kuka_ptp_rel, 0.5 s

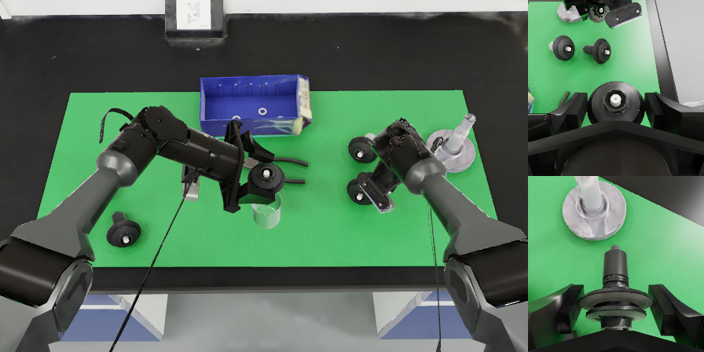R joints 15 117 -87 -32 61 -91, 439 -291 81, 25 -43 -87, -87 -50 -1, 64. L joints -18 118 -93 -54 64 -86, 387 0 165, 1 -77 -64, -100 0 -2, 65. Camera -2 -5 849, 50 1 -87, 0 -100 -1

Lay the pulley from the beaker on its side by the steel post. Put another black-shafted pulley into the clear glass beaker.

R: PTP_REL {A1 0.14, A2 3.08, A3 3.22, A4 -2.17, A5 -5.29, A6 4.17}
R: GRIP(23.1)
L: PTP_REL {A1 -0.09, A2 2.88, A3 5.17, A4 -3.91, A5 -4.53, A6 7.94}
L: GRIP(24.2)
